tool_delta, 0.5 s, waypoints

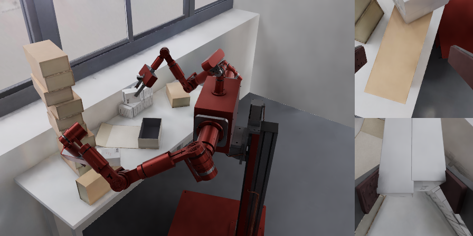R -259 1089 1874, -60 77 -21, -34 0 94, 52. L -388 1104 1212, 17 87 47, 94 0 -35, 94. Base. Head -12 41. Camera 1293, 0 56 83, 100 0 0

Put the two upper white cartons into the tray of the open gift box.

R483354527551496431459 L500500500500500500501 B500500500
